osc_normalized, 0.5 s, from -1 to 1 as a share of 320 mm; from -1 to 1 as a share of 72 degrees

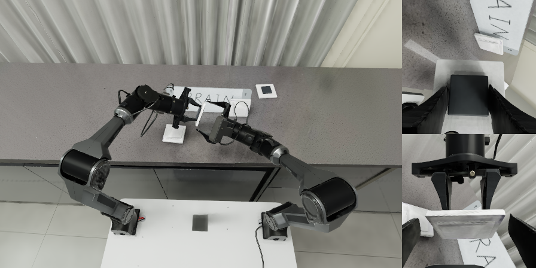R 292 -13 173, 54 83 -12, 67 -34 66, 97. L 323 21 161, 25 -74 -62, 67 -33 67, 44. Camera -176 -23 785, 54 3 -84, 3 -100 -1

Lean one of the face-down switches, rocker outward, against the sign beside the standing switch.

[0.007, 0.009, -0.004, 0.000, 0.000, 0.000, -1.00, 0.000, 0.000, 0.000, 0.000, 0.000, 0.000, 1.00]
